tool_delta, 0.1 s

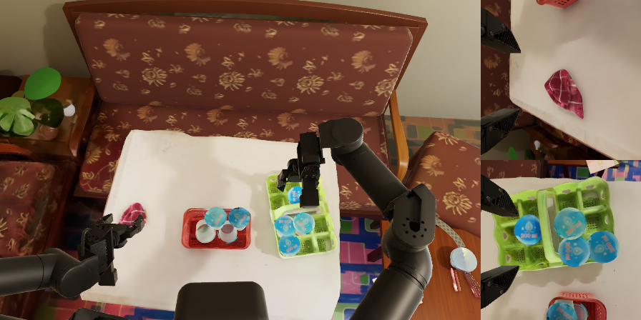R 166 1040 419, -1 100 0, -100 -1 0, 75. L -359 1078 336, 1 77 64, -100 -1 2, 85. Camera 1220, 0 90 45, 100 0 0

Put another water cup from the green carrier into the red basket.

R492481519500500493501 L500500500500500500501
